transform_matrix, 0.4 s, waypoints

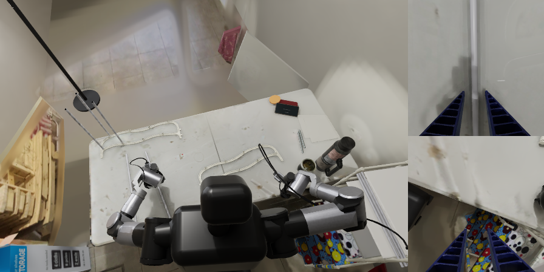R 236 -436 111, 17 -6 -98, 60 -79 15, 33. L 353 333 40, 22 8 -97, 37 -93 0, 34. Camera -90 33 1447, 47 -1 -88, -6 -100 -2
right matrix: 0.783 0.597 0.174 0.236 0.613 -0.788 -0.061 -0.436 0.101 0.154 -0.983 0.111; gripper: 0.033
left matrix: 0.905 0.367 0.217 0.353 0.357 -0.930 0.082 0.333 0.232 0.003 -0.973 0.040; gripper: 0.034

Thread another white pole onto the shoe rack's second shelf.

right matrix: 0.784 0.596 0.173 0.236 0.613 -0.788 -0.062 -0.436 0.099 0.154 -0.983 0.111; gripper: 0.034
left matrix: 0.906 0.366 0.212 0.350 0.357 -0.931 0.080 0.332 0.226 0.003 -0.974 0.015; gripper: 0.000
